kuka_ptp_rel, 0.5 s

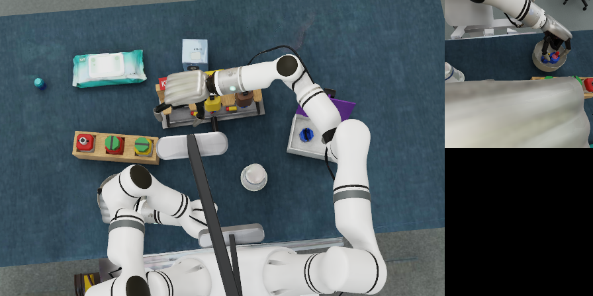R joints 78 -96 59 -32 157 60 105, 393 95 247, -67 26 -70, 23 96 13, 75, tips -22 82 134, -31 149 145, -32 81 87, -42 81 67, -56 83 54. L joints -80 -116 -13 -90 -68 114 -35, 270 282 73, 68 -1 -73, 1 100 0, 35, tips -3 93 121, 13 128 146, 18 80 84, 35 78 77, 50 82 63. Camera 63 27 1569, 18 -2 -98, -11 -99 0

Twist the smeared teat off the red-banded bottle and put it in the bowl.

R: GRIP(79.8)
L: PTP_REL {A1 -3.32, A2 -1.25, A3 3.89, A4 3.26, A5 -3.05, A6 -5.47, A7 -0.51}
L: GRIP(0.0)
